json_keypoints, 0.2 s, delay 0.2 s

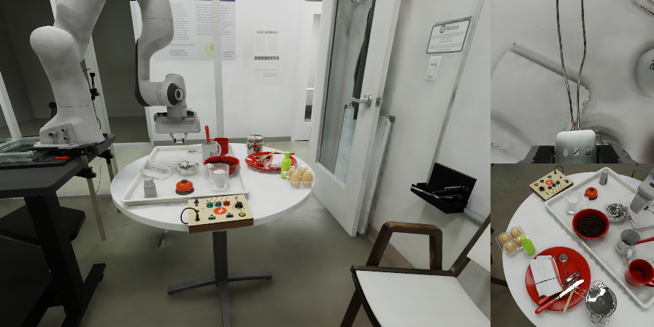R 350 120 137, -2 -5 -100, 100 -3 -2, 28. Camera 441 -1025 441, 18 92 -35, 98 -19 0
{"arm": {"points": [352.2, 126.5, 257.2, 325.7, 120.8, 137.9, 373.6, 119.3, 137.0]}}

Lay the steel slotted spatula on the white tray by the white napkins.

{"arm": {"points": [311.8, 167.0, 237.2, 300.6, 162.0, 117.4, 320.5, 163.6, 117.1]}}
